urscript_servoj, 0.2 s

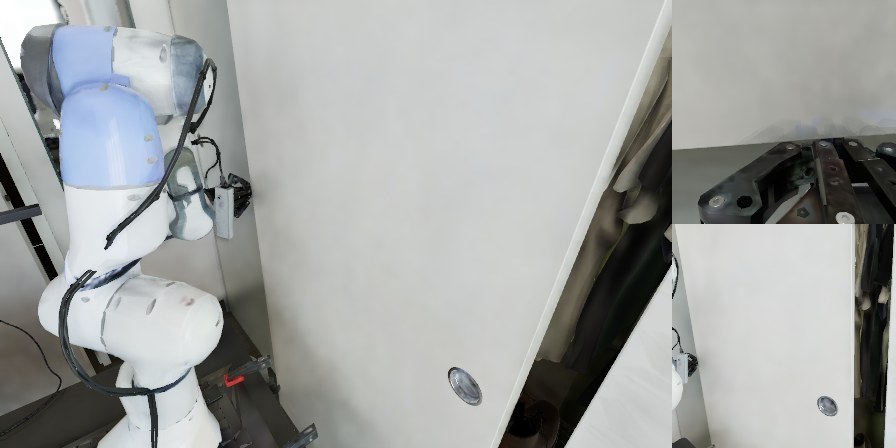R joints 41 15 27 -140 -122 108 63, 391 469 217, 96 23 -14, -14 -2 -99, 0. Camera 8 -481 737, 48 69 -54, 82 -57 0
servoj([0.7114, 0.2534, 0.4764, -2.4393, -2.1290, 1.8779, 1.0933])
rq_move(255)

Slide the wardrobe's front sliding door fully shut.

servoj([0.6691, 0.0886, 0.4533, -2.6257, -2.1656, 1.9193, 1.1618])
rq_move(254)
